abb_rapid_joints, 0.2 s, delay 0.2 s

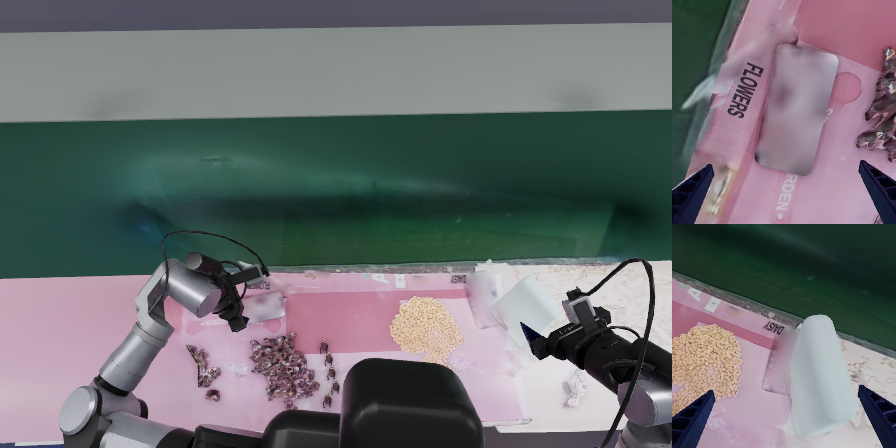R joints -2 -43 -51 -131 -80 100 -111, 337 -371 292, 67 32 -67, 49 -87 8, 103. L joints -16 64 -5 -113 68 84 122, 364 317 128, 23 -20 -95, -86 -50 -11, 103. Camera 44 59 1234, 45 3 -89, 8 -100 1
T_ROB_R: MoveAbsJ [-1.7,-42.6,-50.7,-130.5,-80.0,99.9,-111.0], vmax, fine, tool0;
T_ROB_R: g_MoveTo 103.4;
T_ROB_L: MoveAbsJ [-16.2,64.0,-5.3,-113.0,67.8,84.3,121.7], vmax, fine, tool0;
T_ROB_L: g_MoveTo 103.4;

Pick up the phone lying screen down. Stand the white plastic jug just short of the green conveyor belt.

T_ROB_R: MoveAbsJ [5.6,-50.1,-56.0,-115.9,-88.9,98.6,-126.3], vmax, fine, tool0;
T_ROB_L: MoveAbsJ [-30.8,61.8,-16.4,-98.1,70.3,91.3,136.5], vmax, fine, tool0;
